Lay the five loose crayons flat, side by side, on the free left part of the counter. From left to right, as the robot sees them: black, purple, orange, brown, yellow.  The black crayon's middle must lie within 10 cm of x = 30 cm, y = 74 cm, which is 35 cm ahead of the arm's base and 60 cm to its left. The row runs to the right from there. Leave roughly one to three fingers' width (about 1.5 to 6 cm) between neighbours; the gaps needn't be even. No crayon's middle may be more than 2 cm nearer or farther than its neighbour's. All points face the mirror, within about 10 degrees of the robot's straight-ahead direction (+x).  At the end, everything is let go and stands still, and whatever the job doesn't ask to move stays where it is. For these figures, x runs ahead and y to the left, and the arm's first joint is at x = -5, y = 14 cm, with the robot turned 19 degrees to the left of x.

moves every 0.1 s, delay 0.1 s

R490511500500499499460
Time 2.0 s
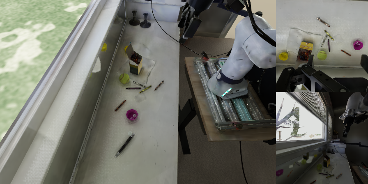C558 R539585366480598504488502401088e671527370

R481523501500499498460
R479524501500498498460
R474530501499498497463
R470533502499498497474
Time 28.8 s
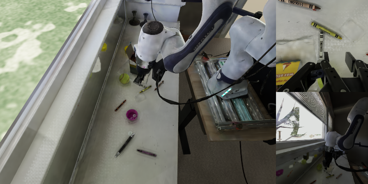C558 R503658366489599507454501411038e595515366

R492511516499501500500
R492513512
R492514511499501499500
R491514511
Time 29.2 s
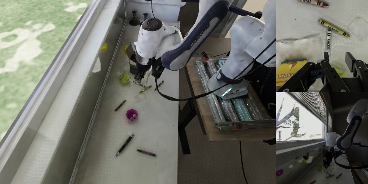C558 R503659371490599506452501412038e594515367

R490513511
R489513510
R488512510499500500500
R488511508
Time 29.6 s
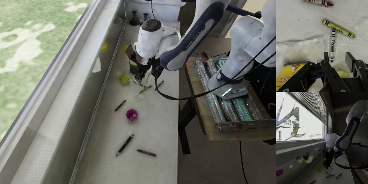C558 R504662373491599506452501412038e592516367

R488509506
R487507504
R487506502
R487505502
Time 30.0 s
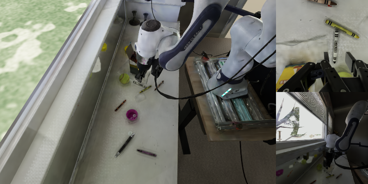C558 R504663374491599506451501413038e591516367

R486505502
R488505502
R491504502
R495503501
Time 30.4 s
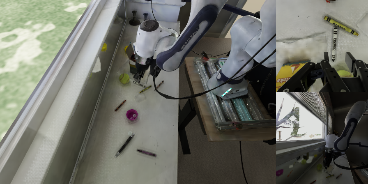C558 R502664375491599505452500412038e589517366

R498501500
hold
R501498500
R502498500
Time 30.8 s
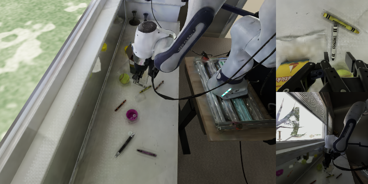C558 R500665375491599505452500412038e587518366

R502498500
R502498499
R502498499
R502498499
R502498499
R502498499
R502498499
R502498499
R502498499
R502499499
R503499500
R503500500
R502500500
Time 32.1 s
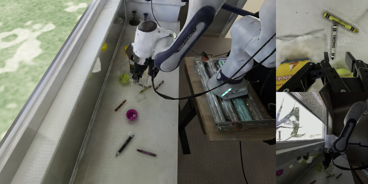C558 R500664375490599505452500412038e587518366

hold
hold
hold
R506509496500500500485
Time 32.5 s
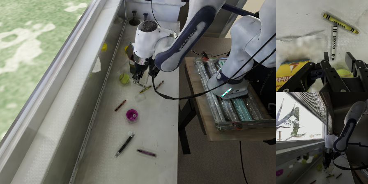C558 R501664375491599505452500412038e588518366

R512519492500500499485
R512524491500500500488
R509528492
R503524497
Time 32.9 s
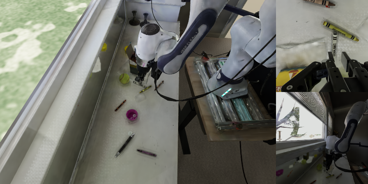C558 R504667373491600504452499412022e587518365

R499520500
R496514503
R494510503
R494508503
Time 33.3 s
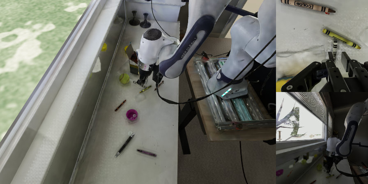C558 R506671371491600504452500412022e585519364

R494508503
R494509502
R494511502
R495511502
R495511502
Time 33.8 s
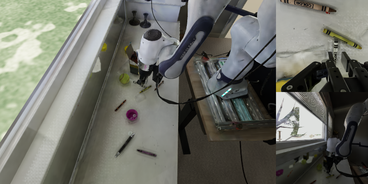C558 R506672372491599504452499412022e584520364

R494509502
R494507502
R494506502
R493506501
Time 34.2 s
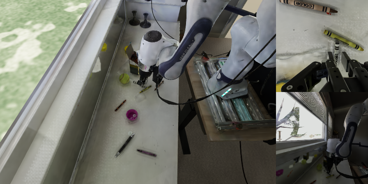C558 R506673372491599504452500412022e583520364

R493506501501500500493
R494507501501500500493
R494507501501500500495
R495507501
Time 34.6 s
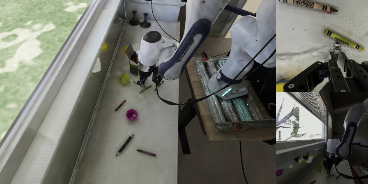C558 R506674372491599505452500412015e582521364

R496505500500501500484
R496503500500501500484
R496501500500500500484
R496501501500500500493
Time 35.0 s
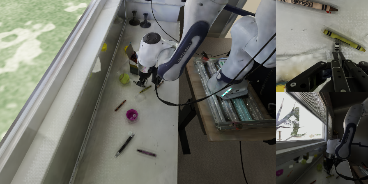C558 R505675372491599505451500413007e581521363

R497501501500500500493
R498501501500500500493
hold
hold
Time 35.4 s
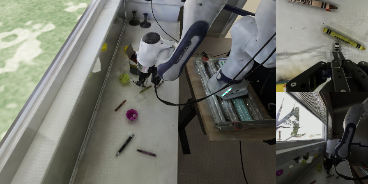C558 R505675372491599505451500413006e581522363

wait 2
R501499501
R502498502
R504494502
R505491503
R506485504
R506479504
R507473503
R508469500
R511473498
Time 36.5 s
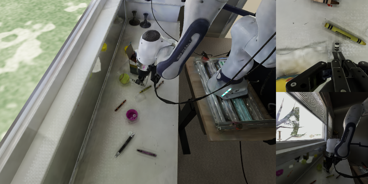C558 R503673374489599505451499413006e582521364

R512479497
R514486497
R515490497
R515492497
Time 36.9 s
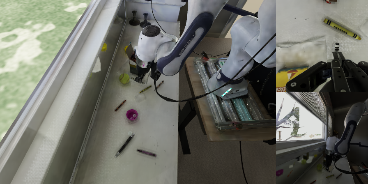C558 R503668374489599505453499412006e585519365

R515492497
R512492497
R508493498
R505495499
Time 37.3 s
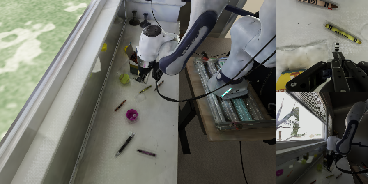C558 R505667373491599505452500412006e588518365

R502498500
hold
R498502501
R498503501
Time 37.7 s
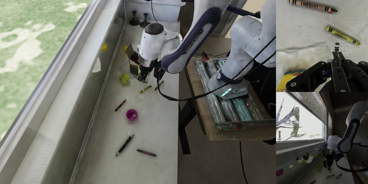C558 R507666373491599505451500413006e590517366

R497503501
R497503501
R497503501
R497503501
R497503501
R497502501
R497502500
R496501500
R496500500
R497500500
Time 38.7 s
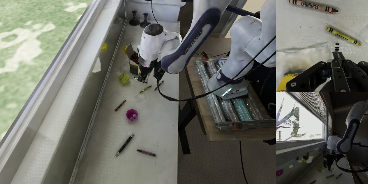C558 R507667373491599505451500413006e589517366

hold
hold
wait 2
R501488487500499500493
R501476475500498500493
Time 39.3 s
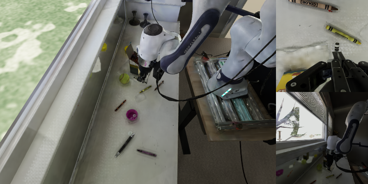C558 R506667373491599505452500412006e589517366

R502473461
R505472453499498500493
R508475451
R509481463500499499493
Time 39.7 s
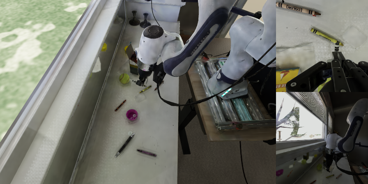C558 R505662362490599505454500411006e592516365

R509484465500499499493
R508486464500499499493
R507487458500498499493
R507489465
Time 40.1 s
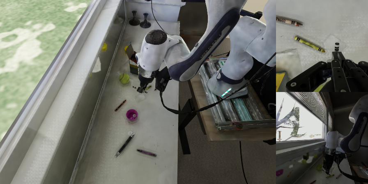C558 R505659350490599504456499410006e595515363

R507490464
R507491463501499499493
R506491459
R505493466
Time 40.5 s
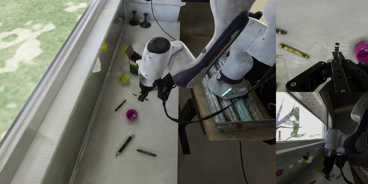C558 R506657338489599503457498410006e596515361

R504495465502499498494
R503497463502498498493
R503499459
R502500466
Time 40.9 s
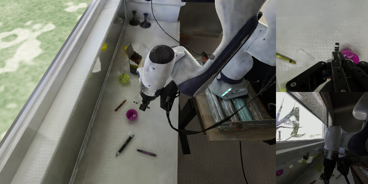C558 R507655326490599503459498409006e596515358

R502502465502499499494
R501503463
R501504458502499499493
R501503466
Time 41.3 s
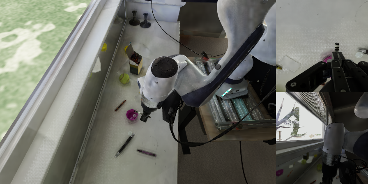C558 R508655313490599502461498408006e594516355

R501504464502499499493
R500505463
R500506459502498499494
R500505466
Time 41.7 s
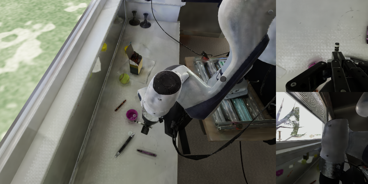C558 R508657301490599502462498407006e592519350

R500507465503499499494
R500509463503499499494
R499510458
R499509466
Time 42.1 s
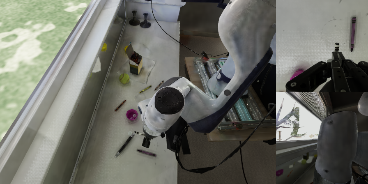C558 R509658289490599502464498407006e589521345

R499511465502499500493
R498513465502498500494
R498513468502498500493
R499516468503498500493
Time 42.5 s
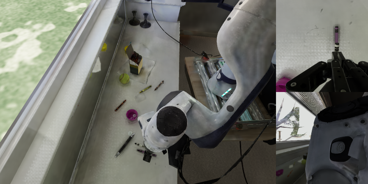C558 R509662278490599501466498406006e586525339

R499517471503498499493
R498514479503499499493
R497515484502498500493
R497514489
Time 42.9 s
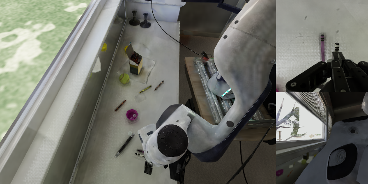C558 R510667269490600502469498405006e583530333

R498512492
R498511493502498500493
R498510494
R497509496501497501493
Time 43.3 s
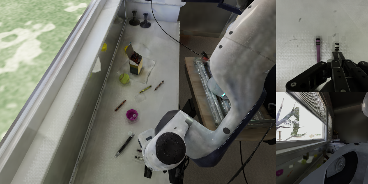C558 R510671267491600502470500405006e581533331

R498508497
R498508498
R497506498
R497504498
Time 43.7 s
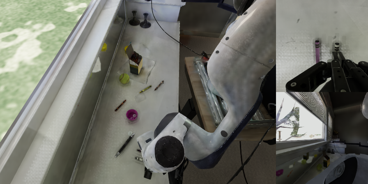C558 R510673267491600503471501404006e580534329

R497502498
R497500498
R497500498
R497499498
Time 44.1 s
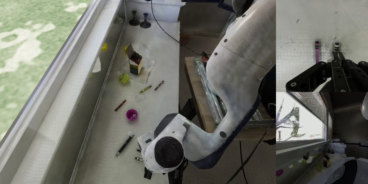C558 R510674267491600503471501404006e579535329

R497500498
R498501499
R499502499
R500503500
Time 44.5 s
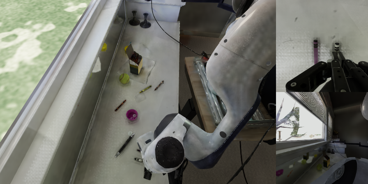C558 R509674266490599503472500404006e579535329

R500502500500501500519
R500502500500501500519
R500501500500501500518
R500500500500501500508
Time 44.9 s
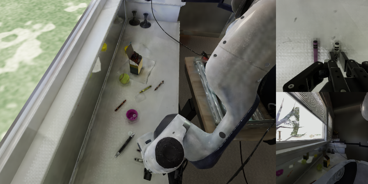C558 R509675266490599503473500404021e579536329

R500500500
hold
R500492501
R500483501
R497470508500493500500
R496459516501486500500
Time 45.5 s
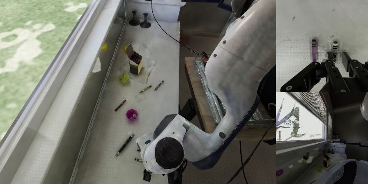C558 R508674265489599502473499404025e579535329

R493457530501482499513
R493459543502480498513
R495465550502481497511
R496472554502481497500
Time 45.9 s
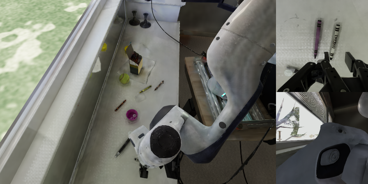C558 R502664270487599500487498401037e580531334

R498478554502481497500
R499481552502481497500
R500484551501481497500
R499485550500481497500
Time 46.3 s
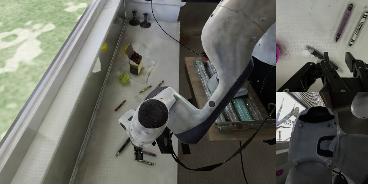C558 R496659284487599500504500400038e580527342

R499486549500481497500
R498488548499481497500
R497489547499481497500
R497491546498482498500
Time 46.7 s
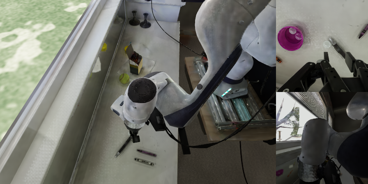C558 R491657298488599499521502402038e580525348

R496492545498482498500
R496494545498481498500
R495495543498481498500
R494497543498481499500
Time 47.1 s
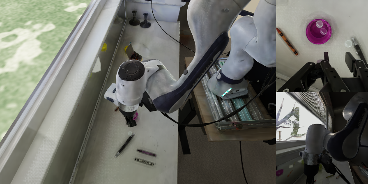C558 R485657312490599498537502407038e579524354

R494498543498481499500
R494500541498482499500
R494503538497482499500
R494506533497483499500
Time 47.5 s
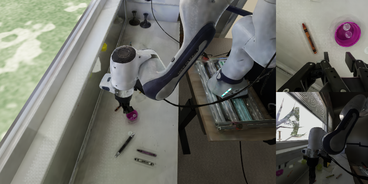C558 R480657326490599497553502415038e577524358

R495508527497484499500
R495509520497486499500
R497506511497490499500
R496507505497491500500
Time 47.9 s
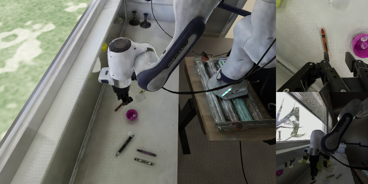C558 R479659336492600496564502423038e576525362

R496507502497491500500
R496508502497490500500
R496508503497491500500
R496507503497492500500
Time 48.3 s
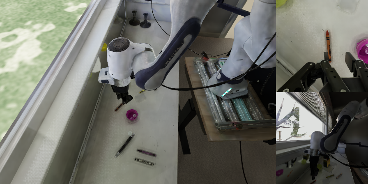C558 R478661338493600495569502428038e574526363

R496507503497492500500
R496507503497492500500
R497505501497493500500
R497503500497495500500
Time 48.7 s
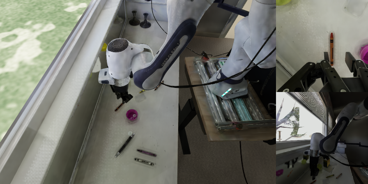C558 R477664340493600495574501432038e572527364

R498500498497497500500
R498499497497498500500
R499498497497498500500
R500499497497498500500
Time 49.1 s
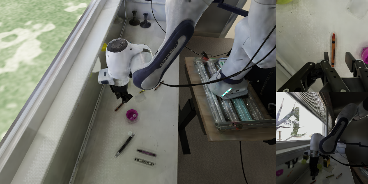C558 R477664340493600494575501434038e571528364

R500499498
hold
hold
hold
